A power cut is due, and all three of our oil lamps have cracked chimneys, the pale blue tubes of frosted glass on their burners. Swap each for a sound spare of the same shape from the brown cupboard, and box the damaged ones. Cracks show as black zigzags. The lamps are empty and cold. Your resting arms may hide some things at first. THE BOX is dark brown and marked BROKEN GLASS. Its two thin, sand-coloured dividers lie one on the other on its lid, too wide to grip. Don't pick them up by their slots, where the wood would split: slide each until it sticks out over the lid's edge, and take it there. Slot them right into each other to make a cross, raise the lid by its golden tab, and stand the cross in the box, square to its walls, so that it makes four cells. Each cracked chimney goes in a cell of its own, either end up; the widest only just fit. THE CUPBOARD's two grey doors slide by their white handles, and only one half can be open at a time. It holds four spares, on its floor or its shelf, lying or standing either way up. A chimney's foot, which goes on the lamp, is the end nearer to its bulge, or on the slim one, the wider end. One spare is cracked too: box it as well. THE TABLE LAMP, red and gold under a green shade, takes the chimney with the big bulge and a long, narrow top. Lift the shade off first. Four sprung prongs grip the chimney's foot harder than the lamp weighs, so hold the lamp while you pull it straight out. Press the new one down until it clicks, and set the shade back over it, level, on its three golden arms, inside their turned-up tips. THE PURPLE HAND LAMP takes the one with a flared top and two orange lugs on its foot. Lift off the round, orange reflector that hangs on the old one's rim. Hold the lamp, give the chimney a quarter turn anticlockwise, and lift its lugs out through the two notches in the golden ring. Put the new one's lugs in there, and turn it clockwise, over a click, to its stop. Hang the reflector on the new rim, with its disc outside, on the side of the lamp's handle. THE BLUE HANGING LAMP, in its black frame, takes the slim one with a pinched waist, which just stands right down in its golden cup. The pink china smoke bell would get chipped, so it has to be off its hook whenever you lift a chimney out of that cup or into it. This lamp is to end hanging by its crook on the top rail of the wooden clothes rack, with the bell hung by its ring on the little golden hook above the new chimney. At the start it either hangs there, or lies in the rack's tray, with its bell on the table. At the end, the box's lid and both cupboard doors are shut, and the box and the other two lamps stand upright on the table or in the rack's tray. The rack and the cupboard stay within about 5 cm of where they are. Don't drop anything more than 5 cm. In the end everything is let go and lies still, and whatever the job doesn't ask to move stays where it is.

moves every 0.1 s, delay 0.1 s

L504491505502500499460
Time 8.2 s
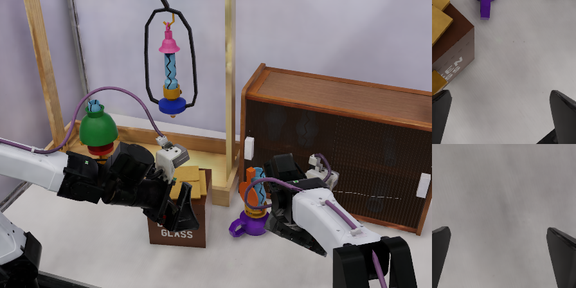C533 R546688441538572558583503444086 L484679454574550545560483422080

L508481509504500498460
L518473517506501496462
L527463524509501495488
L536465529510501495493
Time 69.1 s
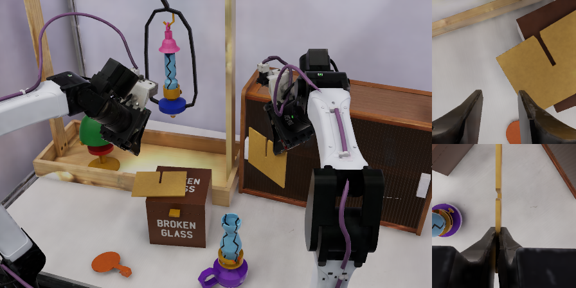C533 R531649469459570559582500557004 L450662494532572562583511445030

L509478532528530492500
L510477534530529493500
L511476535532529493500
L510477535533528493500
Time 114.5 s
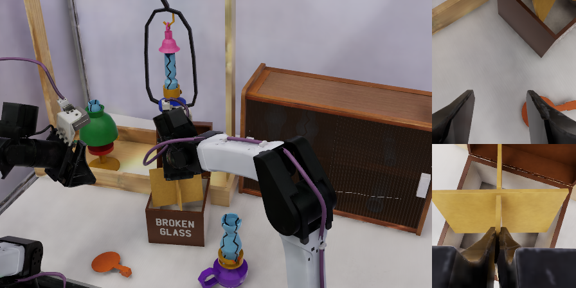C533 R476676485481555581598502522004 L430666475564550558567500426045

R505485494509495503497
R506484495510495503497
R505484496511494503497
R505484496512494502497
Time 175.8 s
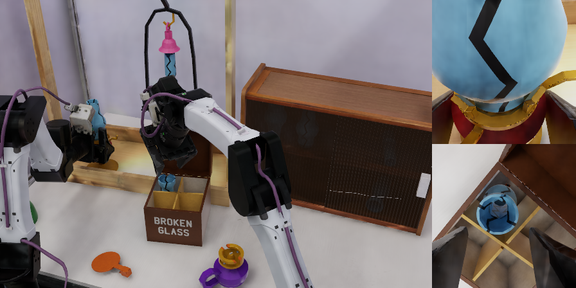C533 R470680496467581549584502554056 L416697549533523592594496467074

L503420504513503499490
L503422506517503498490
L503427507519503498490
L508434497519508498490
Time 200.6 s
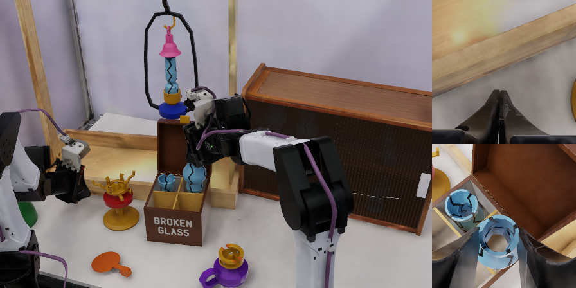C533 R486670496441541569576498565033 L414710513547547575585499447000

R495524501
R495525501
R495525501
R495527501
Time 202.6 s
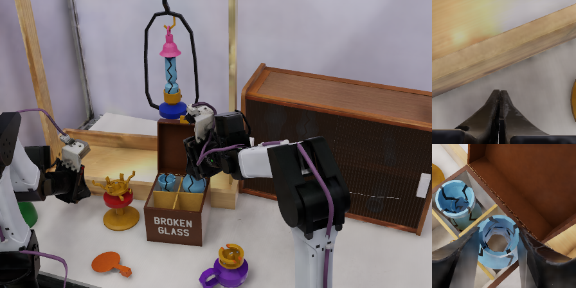C533 R485679496440539570575498566033 L414710513547547575585499447000

R496533500497499497490
R497533500497499497490
R497532500498499498490
R497530500498499498490
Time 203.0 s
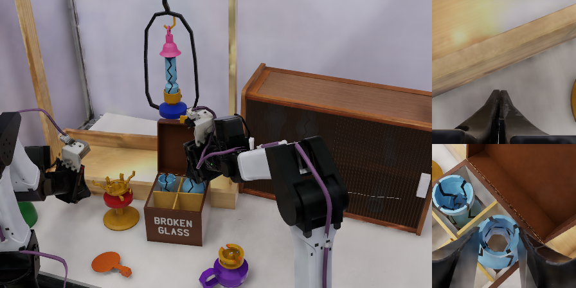C533 R485682496440540570575498566033 L414710513547547575585499447000

R497532500498499498490
R497532500498499498490
R497529500498499498490
R497527500498499498490
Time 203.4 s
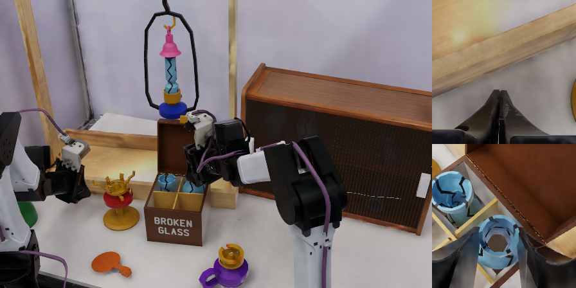C533 R485684496440539570575498566033 L414710513547547575585499447000

R497524500498499498490
R497523500498499497490
R497523500498499498490
R497523500498499498490
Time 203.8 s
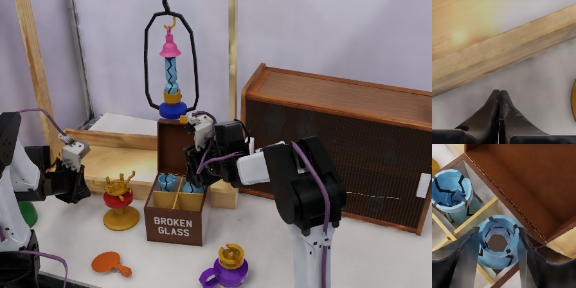C533 R485685496440540570575498566033 L414710513547547575585499447000

R498521500498499498490
R499515499
R498504499
R498497499
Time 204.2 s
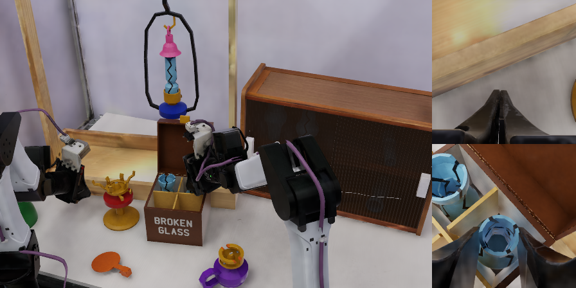C533 R485691496441542569575498566033 L414710513547547575585499447000

R499497499
R500498499
R500498500
R500498499
R500498499
R500498500
R500498500
R500498500
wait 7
R500498500500500500514 L501500504500499500500
R500498500500500500513 L502500508500498500500
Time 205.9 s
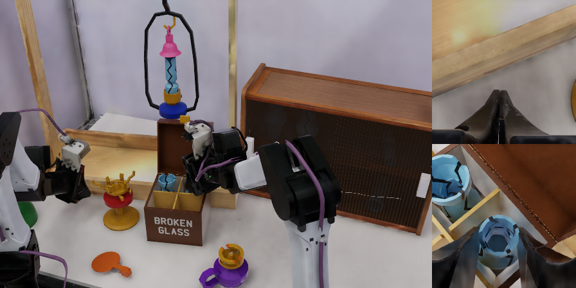C533 R484691496440542568575497566039 L414710514547547575585500447000

R500498500500500500513 L504500512500496500500
L506499516500496500500
R503489498 L505498519501496500500
R505480497 L503497521501496500500
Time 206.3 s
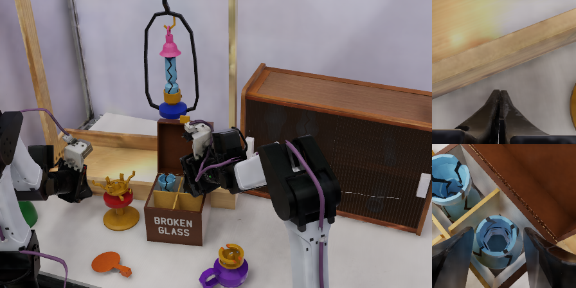C533 R485690496441542568575498566045 L416711516545548575586500449000

R507472495500502500500 L501497521502496500500
R508468495501505500500 L501498520
R514474498501512499500 L501498519
R520484500500518498500 L500498518
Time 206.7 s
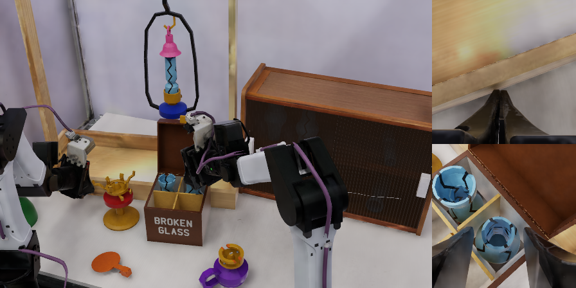C533 R486681495442540571576495565045 L416711519543549576587500451000

R527492503500524497500 L501496519
R533497506500527497500 L501494522
R540501508500530498500 L500492525504500499500
R545504509500531499500 L500490528505500500500
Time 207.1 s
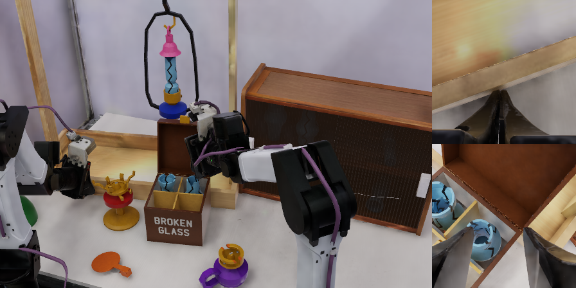C533 R492674497459537583588491547045 L416713519543551574587497451000

R547506509500532500500 L500487531506500500500
R547506510501532501500 L500485532508500500500
R545504511502532503500 L499484532509500500500
R543502512504532504500 L499483532509500500500
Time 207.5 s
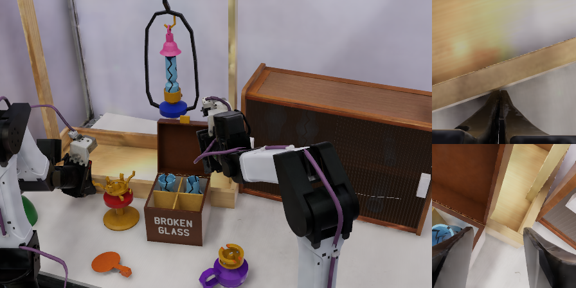C533 R503673500485535592598491519045 L416715522543553573587495451000

R537503512505532506500 L500482529510500500500
R532505513506532507500 L500481527510500500500
R529508513507532507500 L500481525510500500500
R525512514507532506500 L500481525510500500500
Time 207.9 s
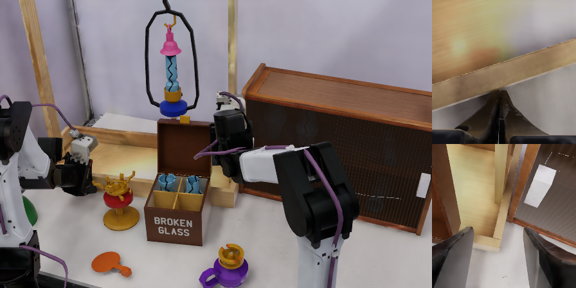C533 R512672503509528595600496491045 L416715523543554572587495451000

R520513513507530504500 L501477520510500500500
R517509512507528503500 L501474515510500500500
R514506508506521502500 L501469510510500500500
R511505506504515502500 L500465505510500500500
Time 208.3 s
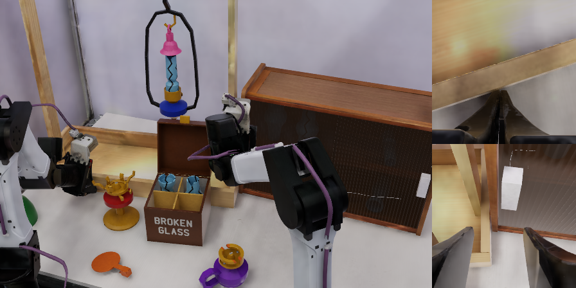C533 R515673505528524593596498472045 L416714523544553573587495451000

R508507503502509501500 L500459501509499500500
R504509503501506501500 L501459498507499500500
R502511503500504500500 L501458496504499501500
R501512503499504500500 L501460494
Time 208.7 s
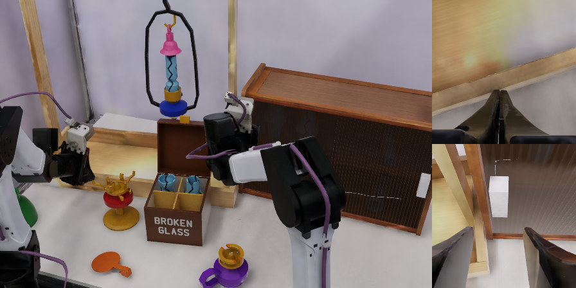C533 R517671505533521592594501466045 L416700523543545578587501451000

R501512503498503500500 L502461493
R500508502 L503461494
R500503500 L512463496496501500500
L520467498495502500500
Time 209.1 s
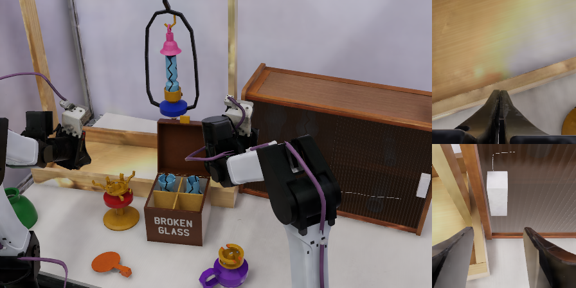C533 R517674506535522591593501464045 L416686522543543579587503452000

L520478500495501500500
L521479501495500499540
L522477503495498499540
L527469505496498499540
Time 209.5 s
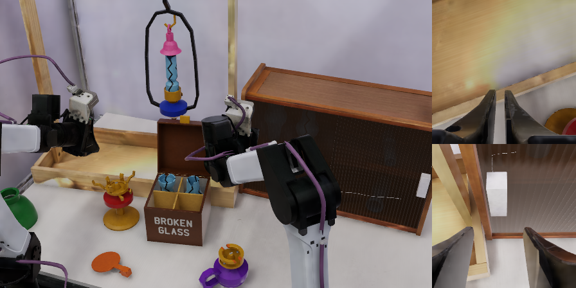C533 R517675506536522591593500463045 L425677522545546576586501448040

L529461507498497499521
L526462507498495499516
L523466506497494500508
L514480504496494500500
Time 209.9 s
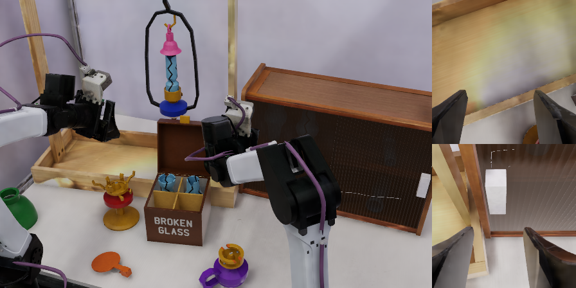C533 R517675506536523591593500463045 L434664524546543577586501448058

L513481505496493500500
L513480505496492501500
L519472507497491500500
L515476507498493500500
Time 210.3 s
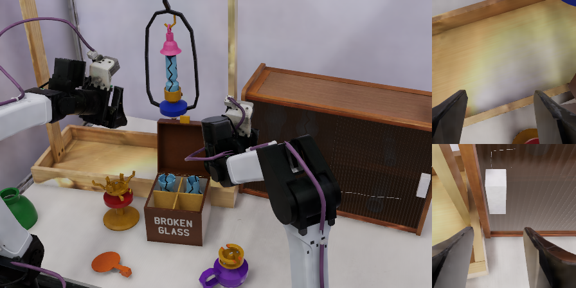C533 R517675506536523591593500463045 L439655524543544579587501452058

L513476506499491500500
L512477506499490500500
L518470507500490500500
L514476507501492499500
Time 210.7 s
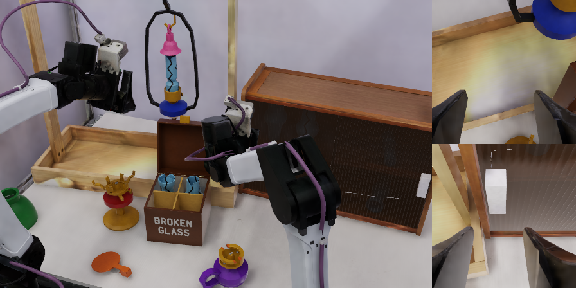C533 R517675506536523591593500463045 L445646525539542582590502456058

L512475507502491499500
L512476507502489499500
L520469508503489499500
L516474507503491499500
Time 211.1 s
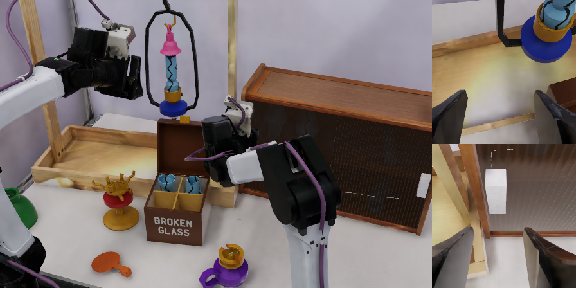C533 R517675506536523591593500463045 L452634526535537586592502462058

L514475508504490498500
L514477508504489498500
L521470508505488497500
L527467509507488496500
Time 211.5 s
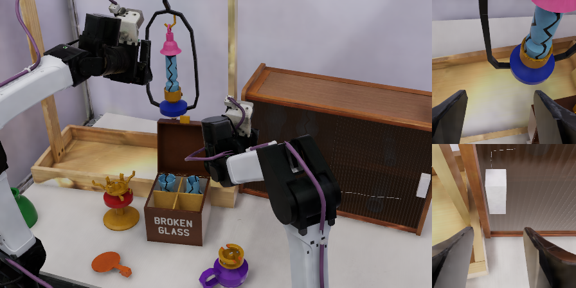C533 R517675506536523591593500463045 L456626527531532589594502467058

L524470509507487496500
L519477510506486497500
L514484510505487498500
L512489510504488498500
